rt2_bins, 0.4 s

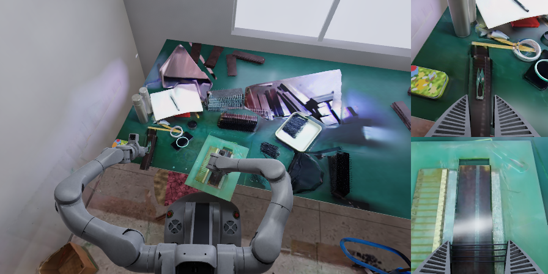R 569 -111 23, 32 -12 -94, -36 -93 0, 87. L 653 366 137, 58 -1 -82, -1 -100 0, 40. Camera -114 -37 1420, 56 1 -83, 2 -100 0

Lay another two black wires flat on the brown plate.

0 128 127 129 128 128 128 94 128 128 128 128 128 128 166
